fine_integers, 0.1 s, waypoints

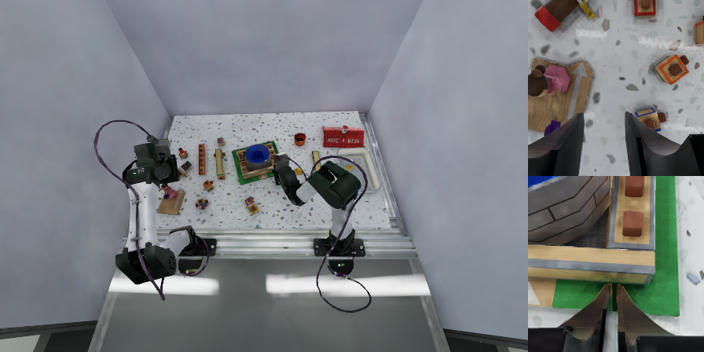R 356 -58 28, 88 32 -35, 35 -94 1, 3. L 236 357 200, 64 11 -76, 15 -99 -2, 28. Camera -208 -47 932, 51 5 -86, 1 -100 -5
35558,-5752,2802,-23884,-4341,-16670,294,23590,35703,20037,-28750,-2084,-10662,2803

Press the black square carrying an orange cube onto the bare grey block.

35390,-5618,3269,-23737,-4332,-16662,394,23574,35788,20028,-28798,-1940,-10693,2845
